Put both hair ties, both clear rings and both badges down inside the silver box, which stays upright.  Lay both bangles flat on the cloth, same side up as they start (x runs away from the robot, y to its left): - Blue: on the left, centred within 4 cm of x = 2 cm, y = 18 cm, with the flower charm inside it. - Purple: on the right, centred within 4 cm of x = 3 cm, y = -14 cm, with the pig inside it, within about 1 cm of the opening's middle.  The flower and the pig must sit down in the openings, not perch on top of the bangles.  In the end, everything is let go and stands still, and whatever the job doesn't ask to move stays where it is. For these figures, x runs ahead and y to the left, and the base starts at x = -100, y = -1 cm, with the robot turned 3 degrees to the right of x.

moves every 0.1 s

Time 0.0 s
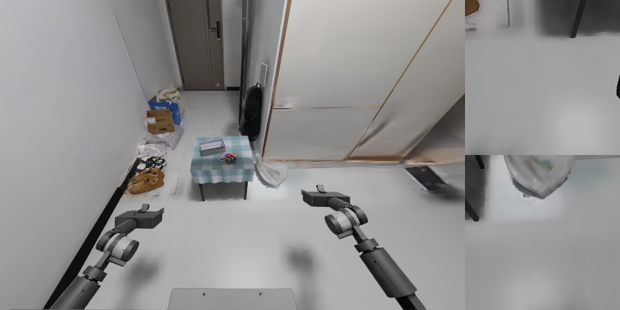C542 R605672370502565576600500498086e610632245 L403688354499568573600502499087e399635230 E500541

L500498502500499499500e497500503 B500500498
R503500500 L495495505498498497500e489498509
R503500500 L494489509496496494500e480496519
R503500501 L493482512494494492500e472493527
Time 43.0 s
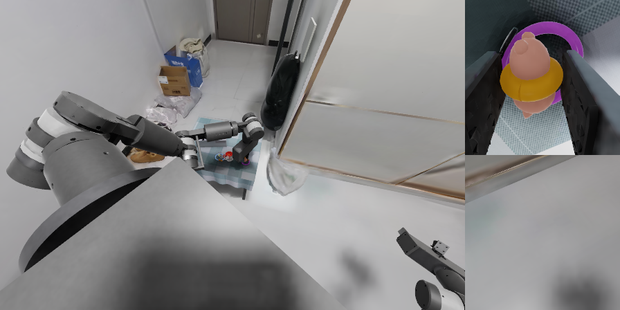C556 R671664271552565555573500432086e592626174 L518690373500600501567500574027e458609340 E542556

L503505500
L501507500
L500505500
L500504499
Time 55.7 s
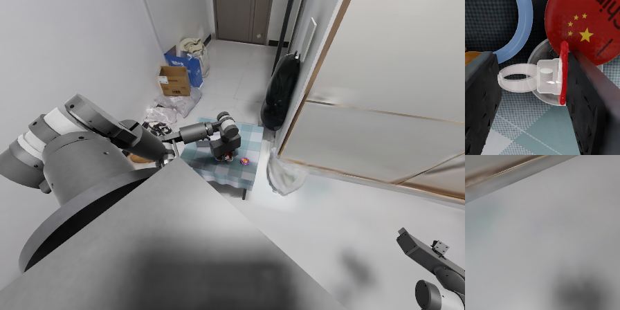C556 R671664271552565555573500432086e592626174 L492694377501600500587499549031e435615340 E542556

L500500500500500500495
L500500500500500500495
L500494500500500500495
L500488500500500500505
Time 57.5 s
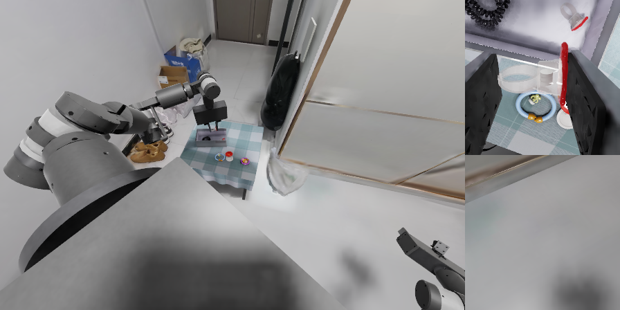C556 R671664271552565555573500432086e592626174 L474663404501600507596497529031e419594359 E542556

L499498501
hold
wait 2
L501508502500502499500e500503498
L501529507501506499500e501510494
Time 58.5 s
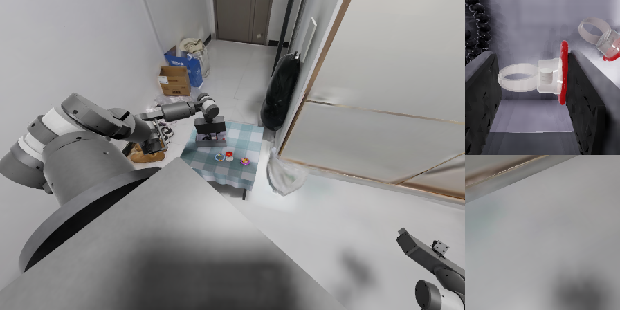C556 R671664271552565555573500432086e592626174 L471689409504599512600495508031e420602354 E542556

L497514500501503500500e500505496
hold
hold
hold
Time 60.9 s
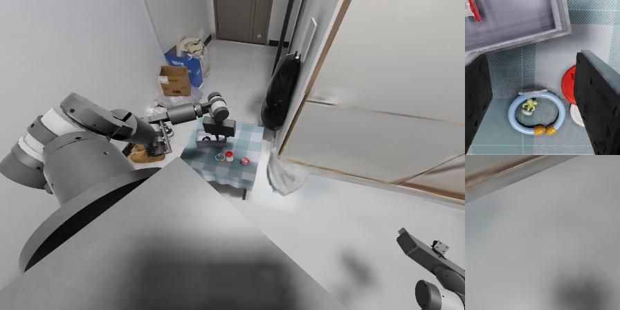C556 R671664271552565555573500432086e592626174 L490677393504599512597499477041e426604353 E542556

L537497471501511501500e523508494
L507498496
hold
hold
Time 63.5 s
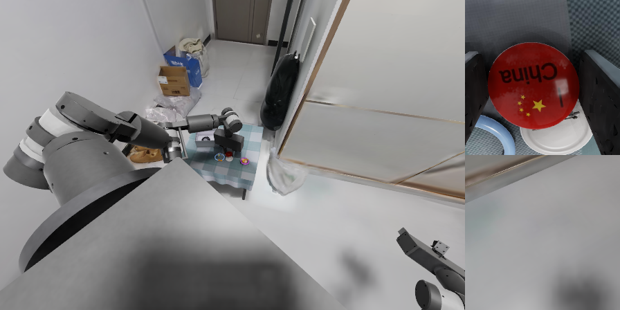C556 R671664271552565555573500432086e592626174 L496697387501600500592499461044e441607349 E542556

L500500500500500500490
L500500500500500500490
L500500499500500500495
L500500500500500500495
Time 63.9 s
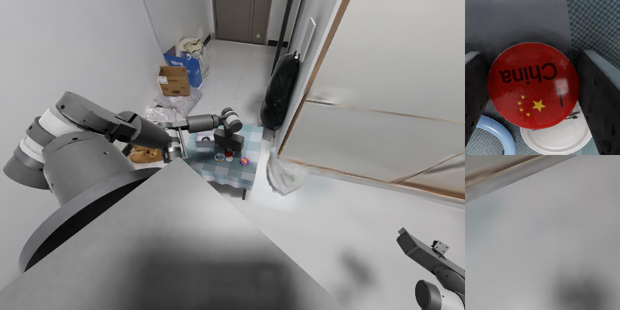C556 R671664271552565555573500432086e592626174 L496697387501600500592499461043e441607349 E542556

L500494500500500500495
L501488500500500500505
L500487500
L499488500
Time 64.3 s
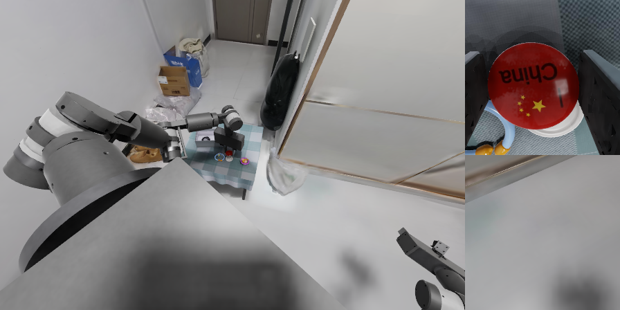C556 R671664271552565555573500432086e592626174 L496693387500600500592500460043e440607349 E542556

L500494500
hold
hold
hold
L498493502500498500500e497498502
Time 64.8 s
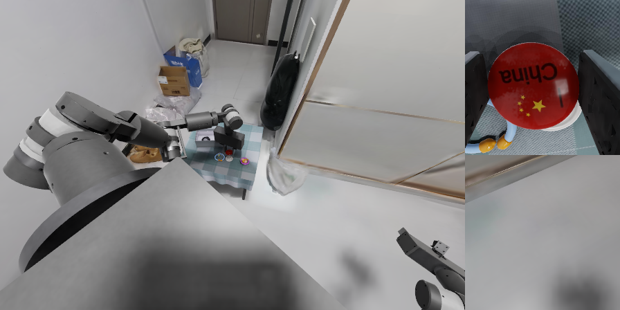C556 R671664271552565555573500432086e592626174 L496691387500600500592500461043e439606350 E542556

L493475509500493499500e489494507
L487455515502488498500e480490511
L482442516503485498500e474487513
L478441513503486498500e474485513
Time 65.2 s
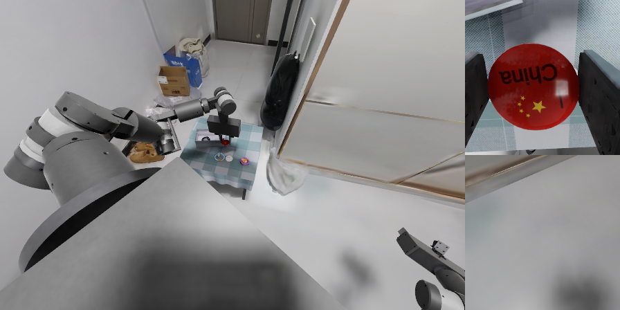C556 R671664271552565555573500432086e592626174 L490671392503600503598498479043e432602354 E542556

L479449509503489499500e477486510
L485468504503494500500e486491506
L494488502e494497502
L499498500
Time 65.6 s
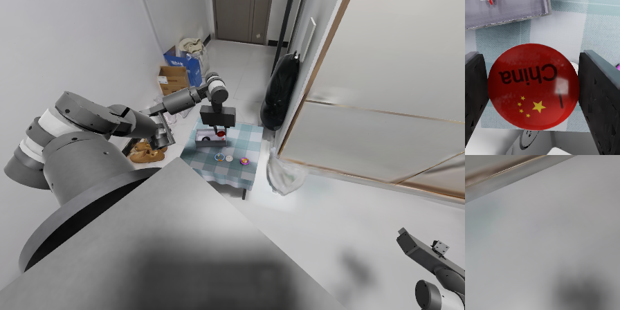C556 R671664271552565555573500432086e592626174 L485659394503600507599498487043e426599357 E542556

hold
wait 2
L497508507500497499500e498504497
L486528524501491496500e494513488
L465552538502485495500e488523478
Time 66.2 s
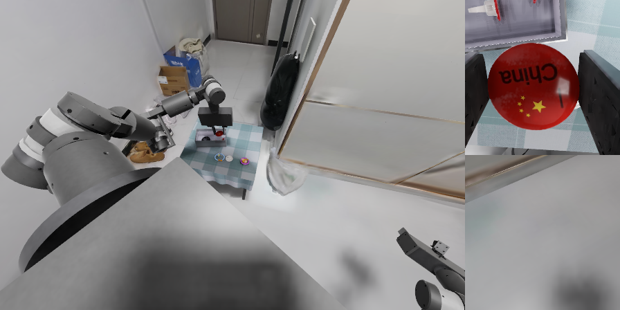C556 R671664271552565555573500432086e592626174 L480668402506599509600494497043e424602354 E542556

L444566538503482497500e486526473
L434564527503484501500e486522473
L450543512502490502500e491514482
L480516503500497501500e496505492
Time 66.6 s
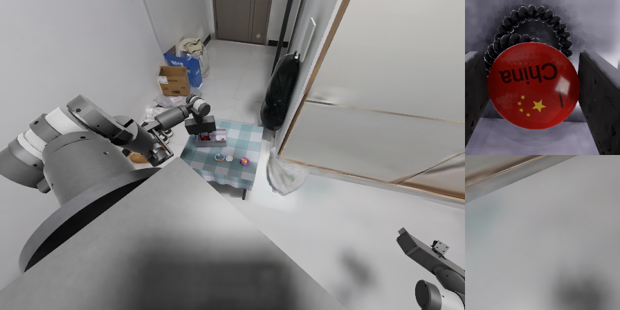C556 R671664271552565555573500432086e592626174 L458690411504599513599494516043e419610344 E542556

L497503500
hold
hold
hold
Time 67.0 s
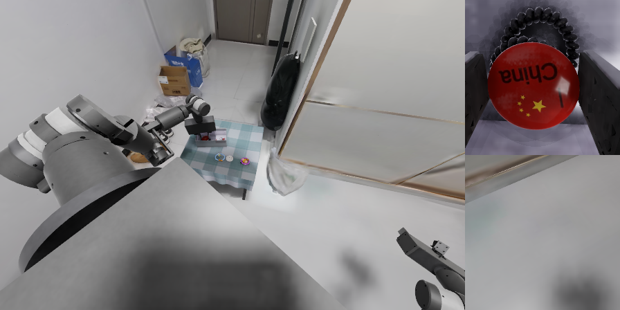C556 R671664271552565555573500432086e592626174 L458690412504599513599494515043e419610344 E542556

L500500500500500500514
L500499500500500500509
hold
hold
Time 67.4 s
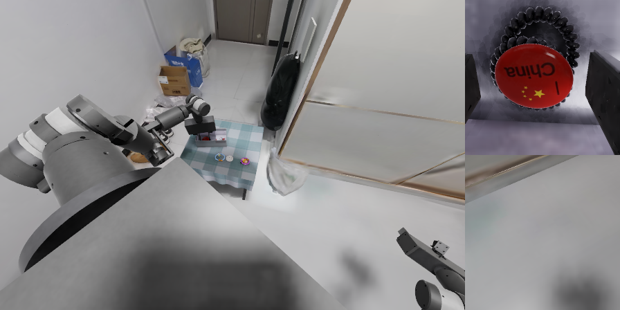C556 R671664271552565555573500432086e592626174 L458690412504599513599494515053e420610344 E542556

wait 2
L504494498500498500500e502502499
L515479492500494499500e508503497
L525463486499490498500e515505496
L526452483499487498500e520505496
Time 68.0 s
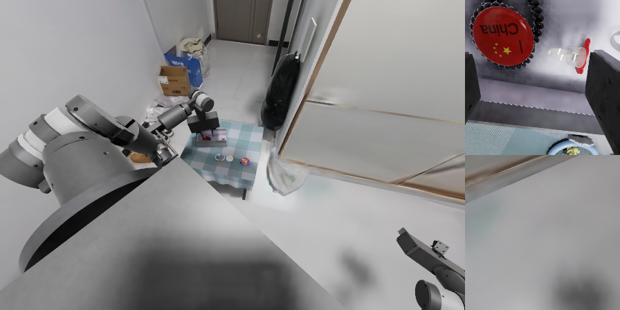C556 R671664271552565555573500432086e592626174 L465678407504599512596493527053e424612343 E542556

L520450482500486498500e521505496
L512457483500487498500e518504496
L506473489500491499500e511502498
L502490496e505500500
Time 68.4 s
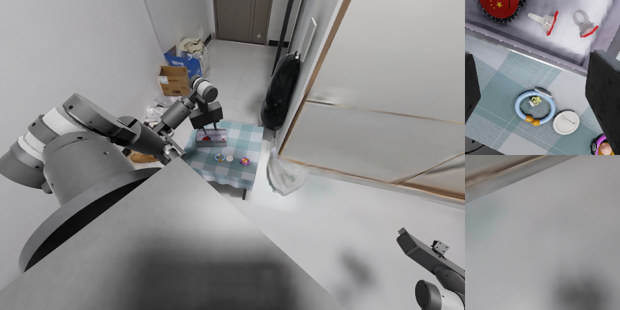C556 R671664271552565555573500432086e592626174 L470663402504599513590491542053e430613342 E542556

L501498499
hold
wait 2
L505508496500498500500e503503496
L519527485499493500500e513511485
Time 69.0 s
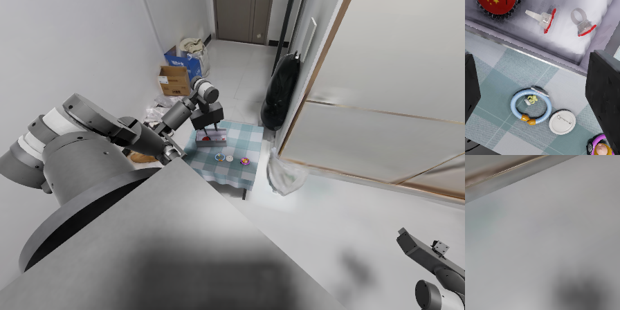C556 R671664271552565555573500432086e592626174 L472665400504599513588491546053e432614339 E542556

L535547471498488499500e523518473
L547555460499485499500e529520463
L551551454500486498500e530517460
L546539457500490497500e525513464
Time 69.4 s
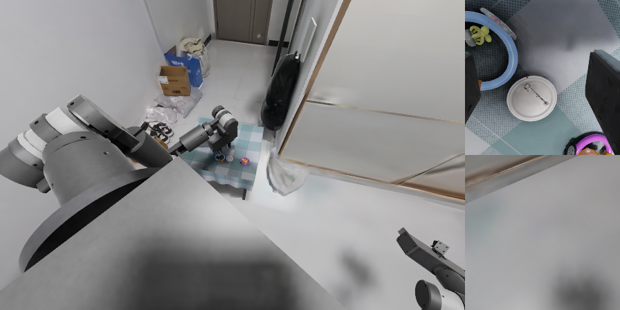C556 R671664271552565555573500432086e592626174 L492687383504599513577489563053e443621326 E542556

L530523470500494498500e516507477
L512508488e506502491
L502501498
hold
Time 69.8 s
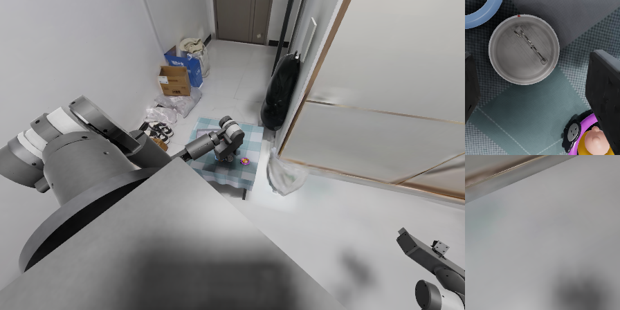C556 R671664271552565555573500432086e592626174 L498691378505599513574488566053e447622322 E542556

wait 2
L499503498493501503500
L498506496485501505500
L499507498490500503500
L501507501
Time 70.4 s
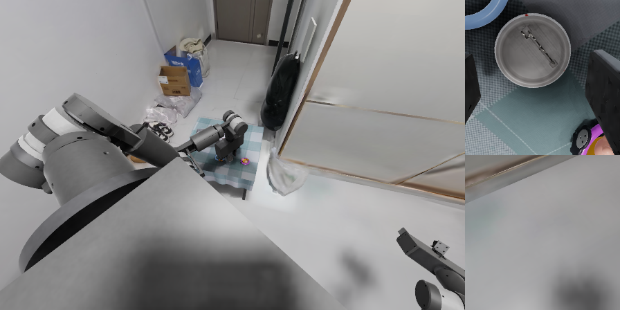C556 R671664271552565555573500432086e592626174 L497693377500600500575500566053e451619328 E542556

L500509500
L500508500
L500506500
L500505500
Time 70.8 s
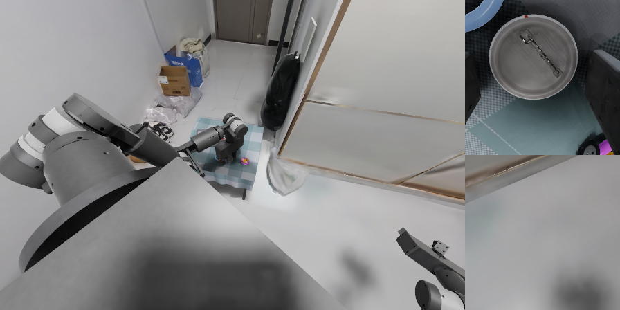C556 R671664271552565555573500432086e592626174 L497696377500600500575500566053e451619328 E542556

L500505500
L500503500500500500495
L500500500500500500495
L500500499500500500490
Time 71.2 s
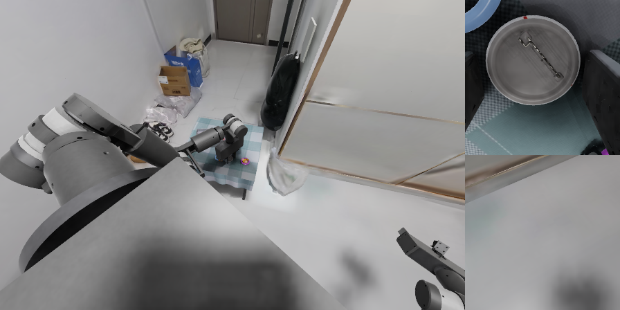C556 R671664271552565555573500432086e592626174 L497697377500600500575500566047e451619328 E542556

L500500500500500500490
L500500500500500500490
L500500500500500500490
L500500500500500500490
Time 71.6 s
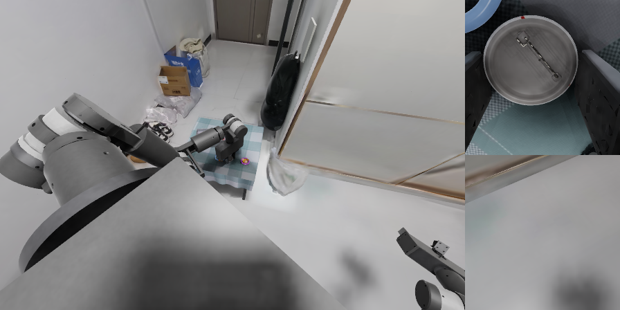C556 R671664271552565555573500432086e592626174 L497697377500600500575500566042e451619328 E542556

L500500500500500500495
L500500500500500500495
L500494500500500500495
L500488500500500500505
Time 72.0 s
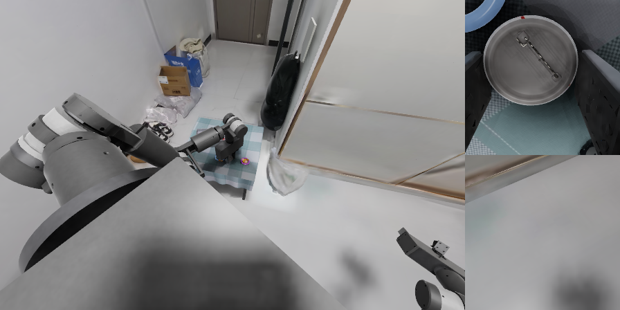C556 R671664271552565555573500432086e592626174 L497696377500600500575501566042e451619328 E542556

L500487500
L500488500
L500494500
hold
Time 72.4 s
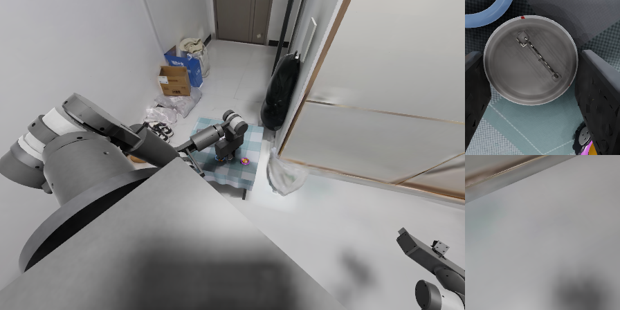C556 R671664271552565555573500432086e592626174 L497692377500600500575501566042e451618328 E542556

hold
hold
L491493509501501500500e493499505
L470474530502505500500e478495520
L450453549503510499500e463487535
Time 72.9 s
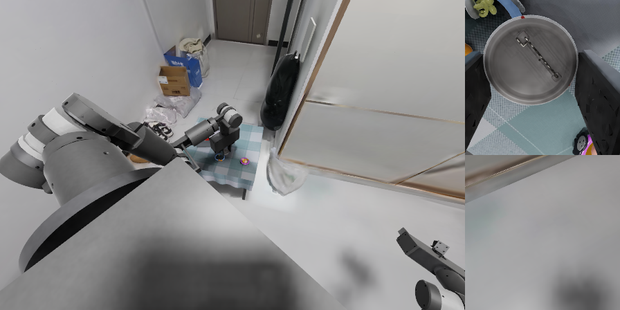C556 R671664271552565555573500432086e592626174 L488684385500600501579499561042e445617334 E542556

L443438554504514499500e456480541
L448438544504514500500e460477536
L465456526504509500500e473483522
L486482510502503500500e489493508
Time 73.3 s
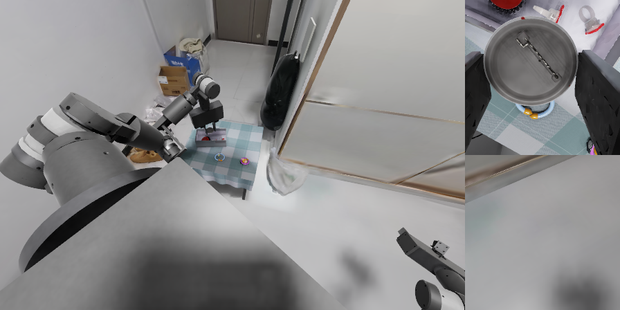C556 R671664271552565555573500432086e592626174 L470662401501600507588495547042e430610346 E542556

L497498502
hold
hold
hold
L499506502500502500500e499500500
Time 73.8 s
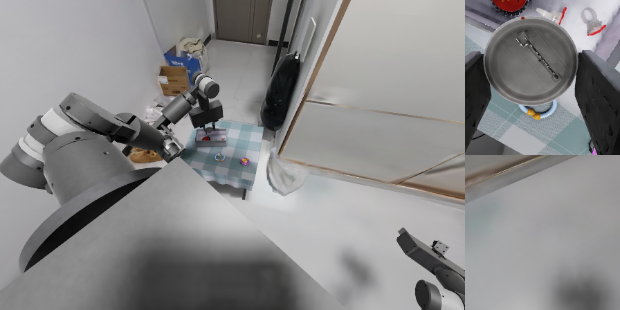C556 R671664271552565555573500432086e592626174 L469663402501600507589496546042e430610346 E542556

L495521509501506500500e494502497
L489537516502509499500e489504495
L482547519503511499500e486505492
L476547519504512500500e485505492
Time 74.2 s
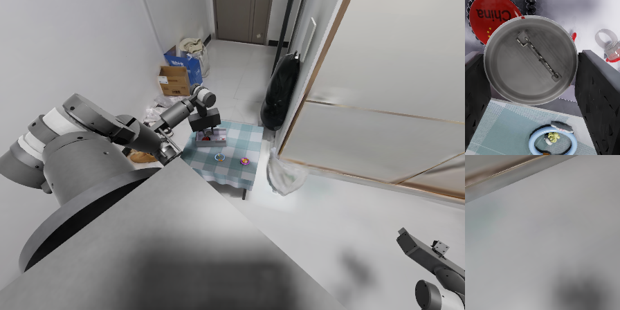C556 R671664271552565555573500432086e592626174 L464679408504599510595493531042e426611344 E542556

L476540515504510501500e487504493
L483525509503506501500e492503495
L493509503e496501498
L499502500
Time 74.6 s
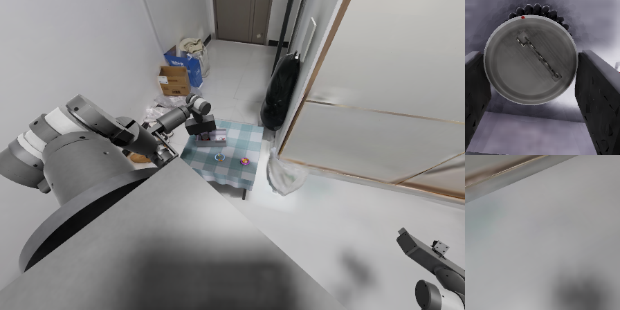C556 R671664271552565555573500432086e592626174 L458688411504599513597493524042e422612342 E542556

hold
hold
hold
L500499500500500500514
L500499500500500500509
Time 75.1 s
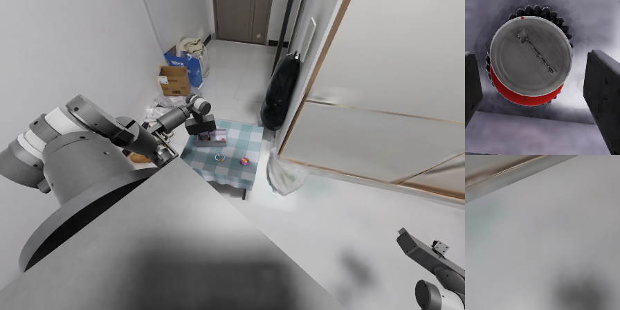C556 R671664271552565555573500432086e592626174 L458688411504599513597493524052e422612342 E542556

hold
hold
hold
hold
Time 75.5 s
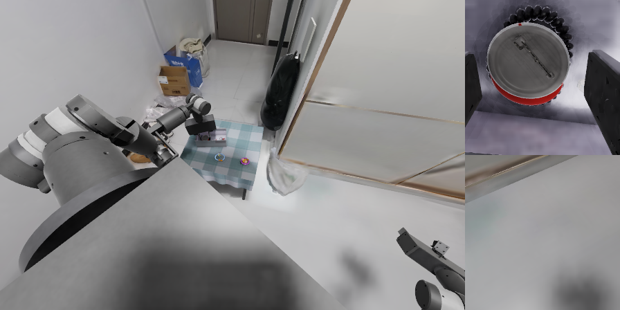C556 R671664271552565555573500432086e592626174 L458688411504599513597493524052e422612342 E542556

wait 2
L503493498500501500500e500500501
L511476493500505500500e499499501
L517460486500508500500e500498502
L516453481500510501500e500498502
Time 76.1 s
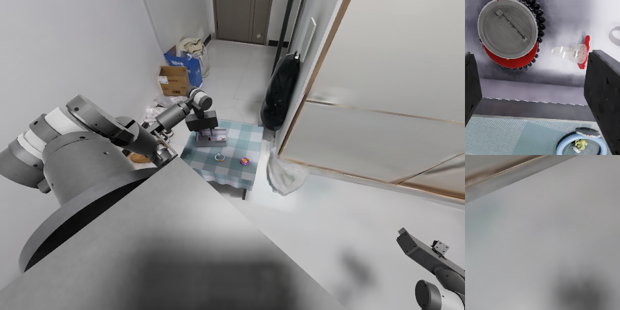C556 R671664271552565555573500432086e592626174 L463676407505599513599493515052e422612343 E542556

L511457481501510502500e500498502
L505472487501506502500e500499502
L501490495e500499501
hold
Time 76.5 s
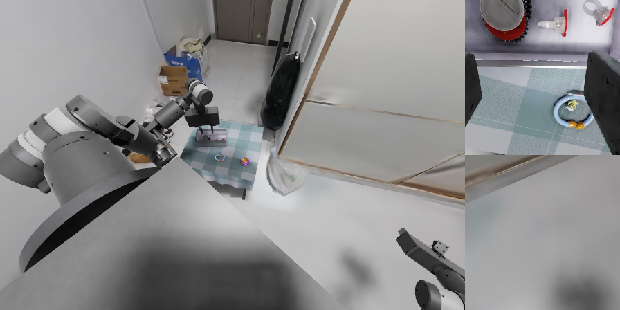C556 R671664271552565555573500432086e592626174 L465666403504599514600495508052e422612343 E542556

hold
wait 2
L510517489500504501500e503507493
L532554463500513503500e510521475
L548575439500520503500e514529460
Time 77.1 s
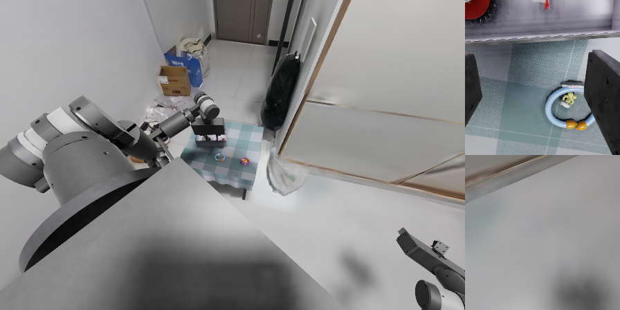C556 R671664271552565555573500432086e592626174 L475680393503599514600498495052e424616337 E542556

L541557443500517501500e511522466
L518523473500507500500e504509484
L503504496
hold
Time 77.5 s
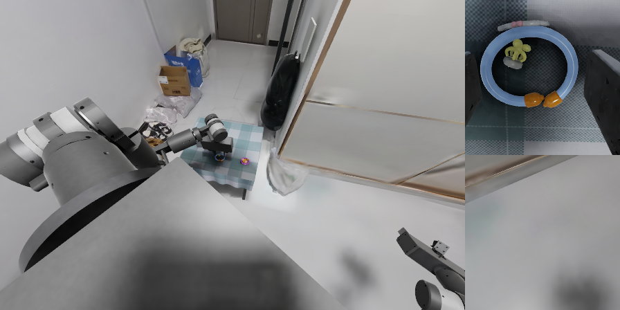C556 R671664271552565555573500432086e592626174 L483691381504599513599498483052e427621330 E542556

hold
hold
L499503497492500502521
L498506494484500504521
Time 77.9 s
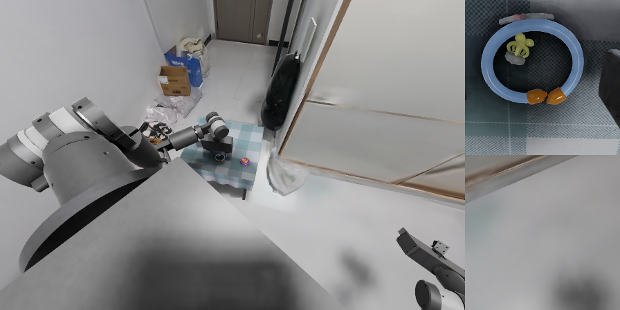C556 R671664271552565555573500432086e592626174 L482692380502600505599499484070e429620332 E542556

L500508497490500502505
L502509500
L500510499
L500509500
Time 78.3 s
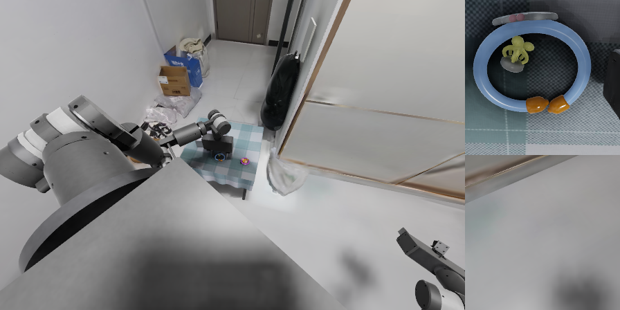C556 R671664271552565555573500432086e592626174 L482695381501600500599499484072e432618335 E542556

L500506500
L500504500
L500503500500500500495
L500501500500500500495
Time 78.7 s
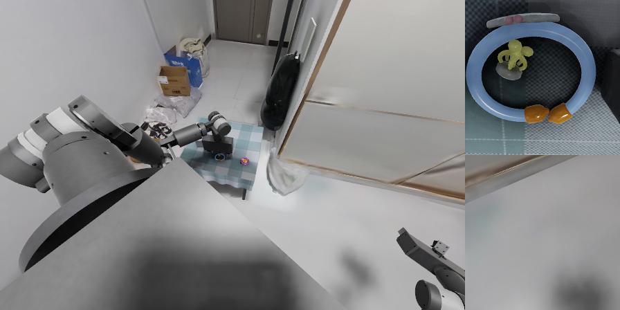C556 R671664271552565555573500432086e592626174 L482697381501600499599499484069e432618335 E542556

L499500500500500500490
L499500500500500500490
L500500500500500500490
L500500500500500500490
